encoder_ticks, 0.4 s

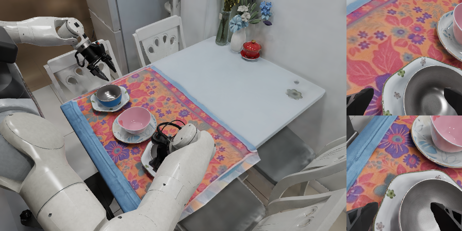R joints -50 -11 36 -106 23 -7 71, 305 -219 128, -13 59 -79, 93 34 11, 63. L joints 68 -7 -56 -99 -48 29 -49, 406 296 140, 29 -56 -78, -81 -58 11, 79. Camera 66 -593 832, 43 52 -74, 77 -64 0
1476,1925,2453,841,2313,1964,2861,63,2823,1968,1411,926,1498,2379,1486,79

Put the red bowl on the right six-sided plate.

1486,1936,2462,833,2329,1968,2873,80,2823,1968,1411,926,1498,2379,1486,80
